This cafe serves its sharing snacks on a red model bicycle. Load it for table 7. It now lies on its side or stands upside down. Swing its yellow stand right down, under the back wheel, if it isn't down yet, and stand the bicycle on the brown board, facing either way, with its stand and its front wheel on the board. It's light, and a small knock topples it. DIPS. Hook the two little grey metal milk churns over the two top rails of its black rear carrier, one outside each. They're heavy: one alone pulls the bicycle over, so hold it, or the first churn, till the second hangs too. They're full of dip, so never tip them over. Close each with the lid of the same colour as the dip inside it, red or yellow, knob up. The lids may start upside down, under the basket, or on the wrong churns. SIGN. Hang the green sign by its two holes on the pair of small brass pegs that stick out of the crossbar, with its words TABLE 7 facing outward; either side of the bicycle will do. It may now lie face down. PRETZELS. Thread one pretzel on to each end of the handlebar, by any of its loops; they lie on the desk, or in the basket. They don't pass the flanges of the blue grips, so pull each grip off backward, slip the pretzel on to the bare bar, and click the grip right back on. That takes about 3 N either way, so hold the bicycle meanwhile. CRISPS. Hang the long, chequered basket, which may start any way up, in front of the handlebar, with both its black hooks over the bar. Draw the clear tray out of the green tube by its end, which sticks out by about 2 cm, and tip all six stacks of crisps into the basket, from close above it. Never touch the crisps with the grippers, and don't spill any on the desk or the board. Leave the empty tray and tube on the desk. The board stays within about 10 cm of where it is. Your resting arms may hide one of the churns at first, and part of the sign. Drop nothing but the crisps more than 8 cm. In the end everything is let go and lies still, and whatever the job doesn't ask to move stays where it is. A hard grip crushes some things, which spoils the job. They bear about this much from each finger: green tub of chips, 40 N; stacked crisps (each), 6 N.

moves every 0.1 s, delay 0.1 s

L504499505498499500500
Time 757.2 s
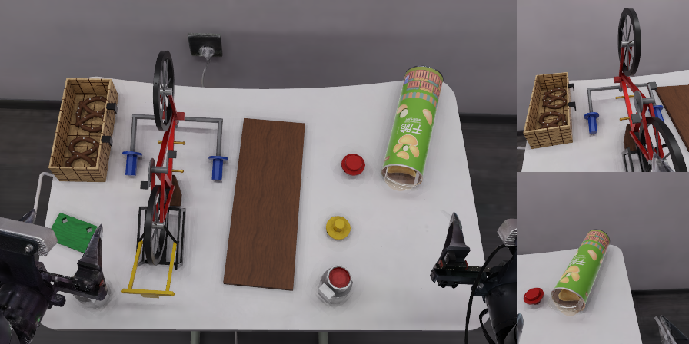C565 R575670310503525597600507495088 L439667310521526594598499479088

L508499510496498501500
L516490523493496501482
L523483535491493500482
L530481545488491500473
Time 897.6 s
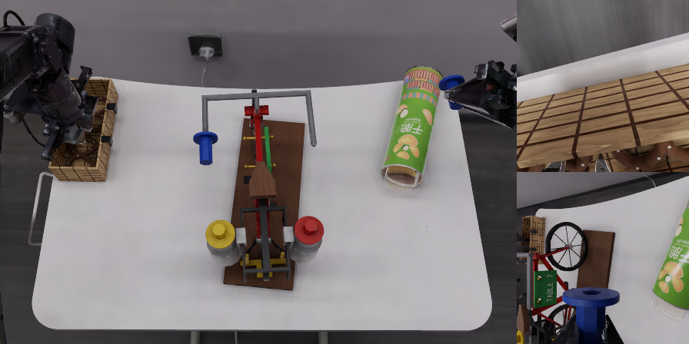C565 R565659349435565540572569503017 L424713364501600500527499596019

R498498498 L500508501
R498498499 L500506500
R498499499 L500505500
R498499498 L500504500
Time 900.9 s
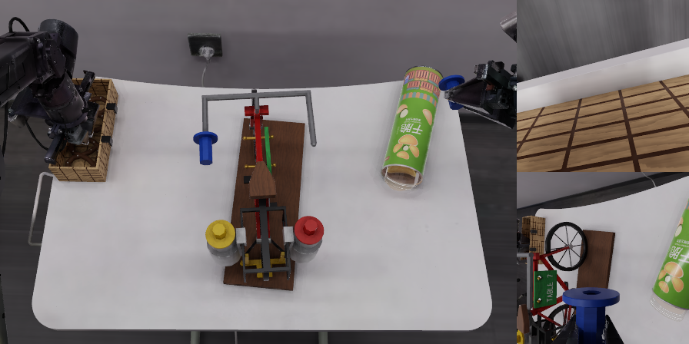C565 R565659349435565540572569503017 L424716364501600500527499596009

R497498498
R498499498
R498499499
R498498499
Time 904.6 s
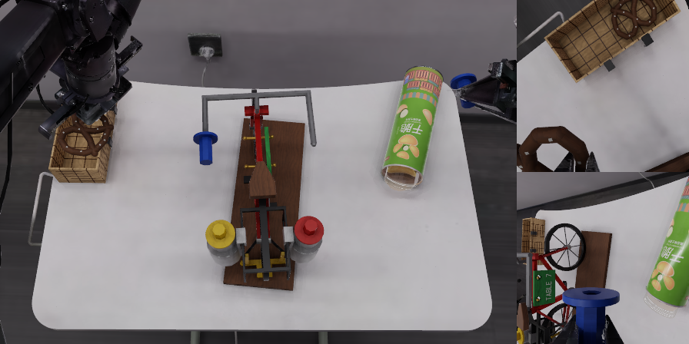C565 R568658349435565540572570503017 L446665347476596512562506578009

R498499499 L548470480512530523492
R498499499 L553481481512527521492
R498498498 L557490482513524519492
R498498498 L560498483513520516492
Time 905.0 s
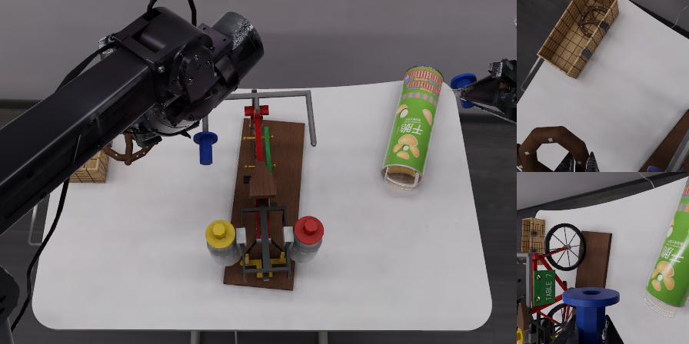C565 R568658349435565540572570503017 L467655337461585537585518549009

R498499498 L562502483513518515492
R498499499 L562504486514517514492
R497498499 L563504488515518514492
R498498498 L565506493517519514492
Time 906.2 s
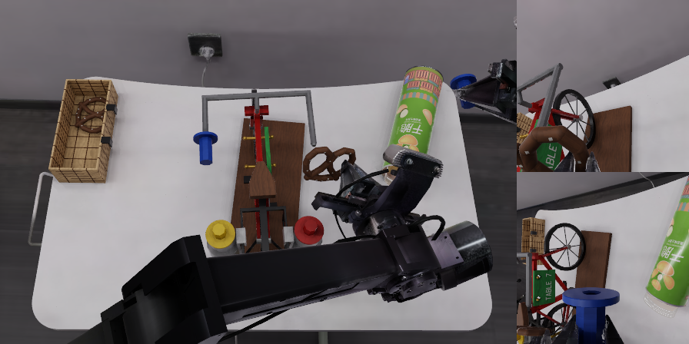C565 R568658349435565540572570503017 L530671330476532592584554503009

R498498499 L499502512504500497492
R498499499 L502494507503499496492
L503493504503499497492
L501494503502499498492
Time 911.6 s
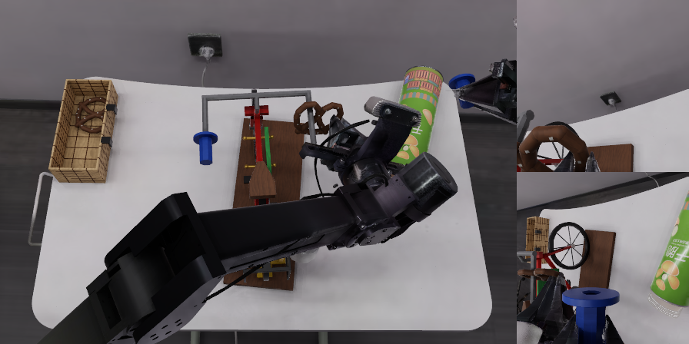C565 R568658348434563540570571504017 L528674350477530593587549505009

L503503500
L503502500
L503502500
L502502500
L502502500
L502502499499501500514
L502502499499501500514
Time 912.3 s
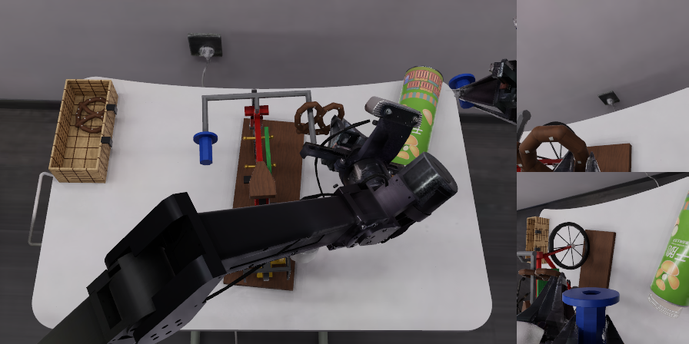C565 R568658348434563540570571504017 L529674350478530593587549505010

L502502499499501500510
L502502500
L502502500
L502502499
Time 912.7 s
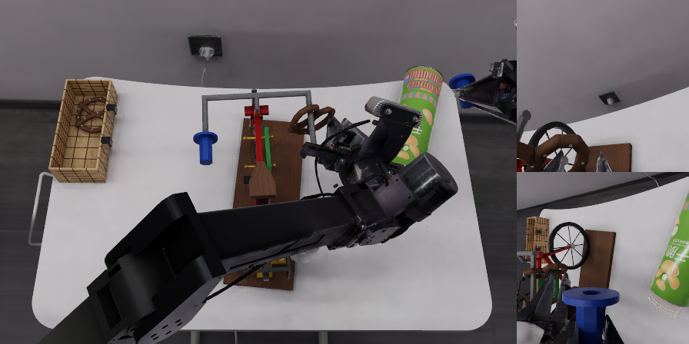C565 R568658348434563540570571504017 L528674350478530593587549505021

L502502499
L502502500
L502502500
L502502499
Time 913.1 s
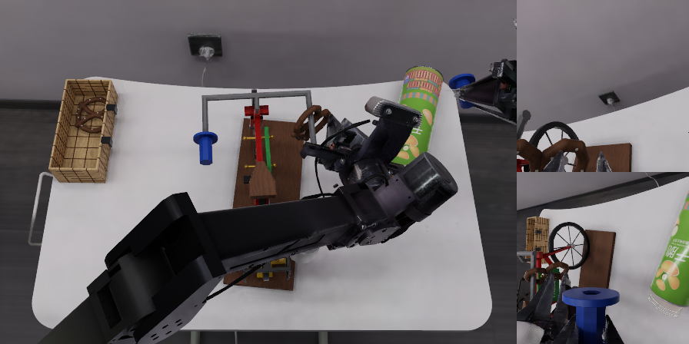C565 R568658348434563540570571504017 L529674350478530593587549505021

L502502499
L502502499
L502502500
L502502500
L502502499
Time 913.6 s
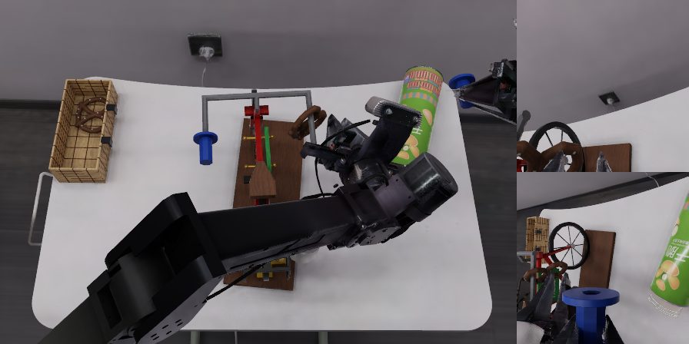C565 R568658348434563540570571504017 L529674350478530593587549505021

L502502499
L502502499
L502502499
L502502499
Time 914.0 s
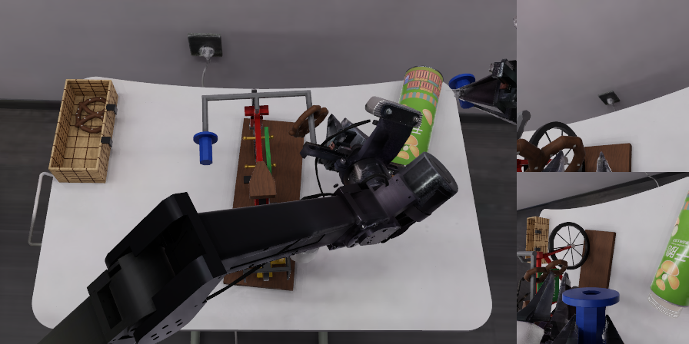C565 R568658348434563540570571504017 L529674350478530593587549505021

L502502499
L502502500
L501501500
hold
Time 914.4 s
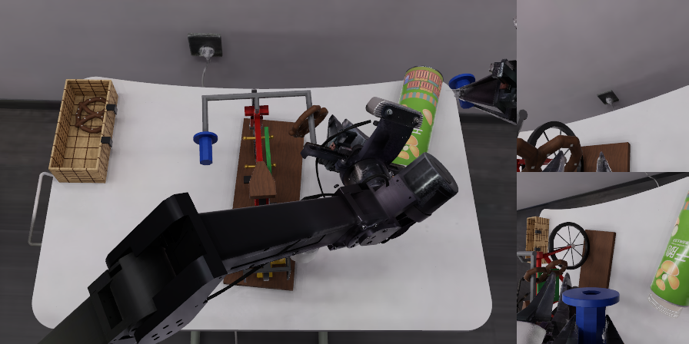C565 R568658348434563540570571504017 L529674350478530593587549504021

hold
hold
hold
hold
hold
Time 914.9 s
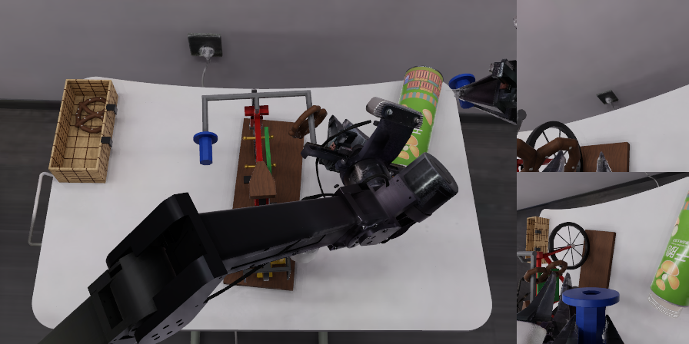C565 R568658348434563540570571504017 L529675350479531593587549504021

hold
hold
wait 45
L501498493
L503495486
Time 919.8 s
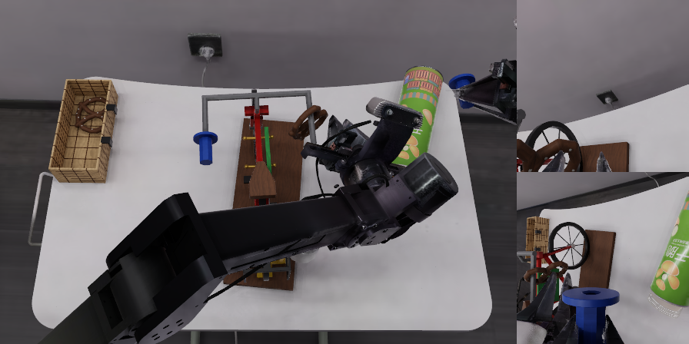C565 R568658348434563540570571504017 L529675350479531593587549504021

L506488479498504500500
L508478475497508499500
R496500495499499499490 L511466485492520496500
R491500490 L513462495487530495500
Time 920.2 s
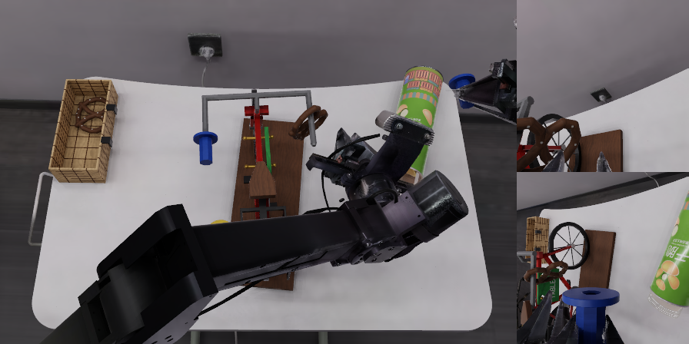C565 R568658348434563540570571504017 L532671342487535593587549493021

R480500477499499497490 L502464504486536494500
R471500468499499496490 L488470506486537494500
R461503465499499496490 L478480507486538495505
R455507465499500497490 L475485506486539495505
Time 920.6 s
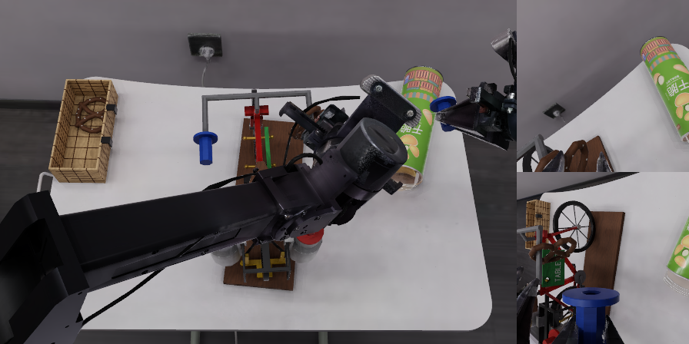C565 R558658338434566536572570504017 L529659343528552580578537449022

R450512469 L472492508486540495505
R449513473502503500490 L469498510485541495500
R450515486502504502490 L469510514485539496500
R451514498502504503490 L471517516486537496500
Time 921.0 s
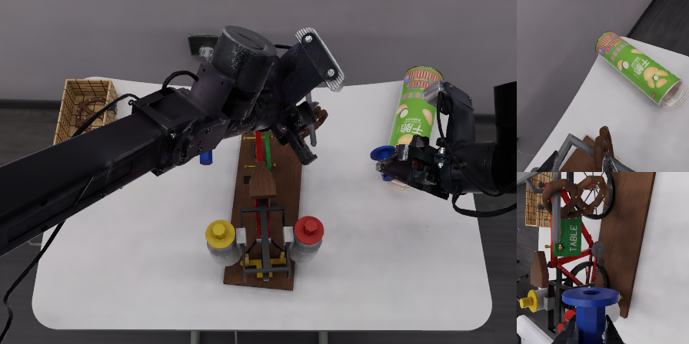C565 R538663323434567533572569506017 L515656350563561547547518414027

R458512507503505503490 L478521512488532497500
R464511510503505503490 L482519508490526497500
R475507514502504502490 L490510502494519497500
R483503516502503501490 L494506499495513497500
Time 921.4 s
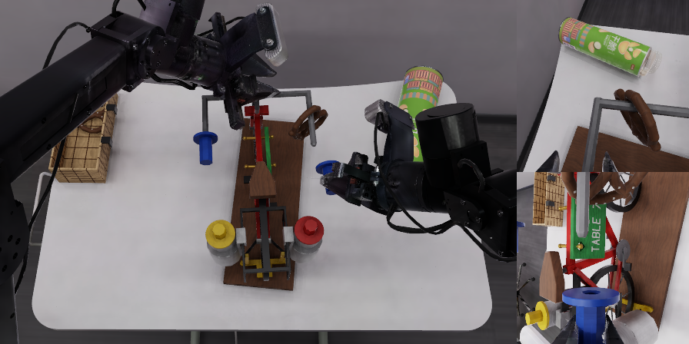C565 R522669323432565535570571505017 L506663357576563515516504401027

R492499517502503500490 L499501497497508498500
R497496516503503500490 L500499496498504498500
R500497512503502500490 L501499496499502498500
R501497508 L502498497
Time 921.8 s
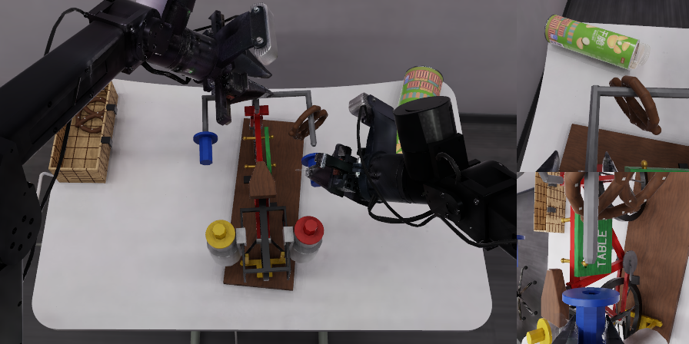C565 R518671326432564535570571504017 L505664358577563507508501400027

R501497506 L502497498
R500496505 L502496498
R500496505 L502496498
R500496505 L502496498
R501496505 L502496498
R501497506 L502496498
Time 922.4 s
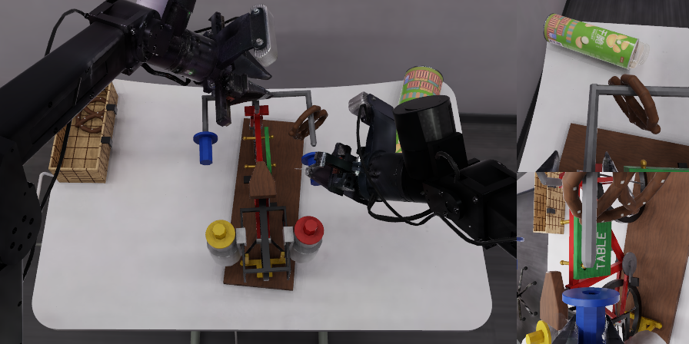C565 R518671327432564536570571504017 L505665357577563507508501400027

R501497505 L501497498
R500497504 L500498499
R500498504
R501498504
